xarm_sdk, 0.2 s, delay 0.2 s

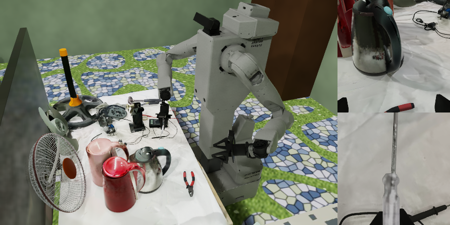R 384 -1 96, 26 47 -85, 89 -46 2, 14. L 265 449 256, 80 -54 -26, -56 -83 0, 69. Camera 793 1271 1131, -27 -78 -56, -94 33 0
right.set_servo_cartesian([383.5, -1.1, 95.9, 178.9, -32.2, 63.4])
right.set_gripper_position(128)
left.set_servo_cartesian([265.4, 449.0, 256.0, -179.9, -74.8, -34.2])
left.set_gripper_position(656)

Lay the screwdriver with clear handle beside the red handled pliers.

right.set_servo_cartesian([366.8, 68.5, 79.9, 180.3, -31.9, 60.6])
right.set_gripper_position(0)
left.set_servo_cartesian([265.5, 449.1, 255.8, -180.1, -74.8, -34.1])
left.set_gripper_position(659)
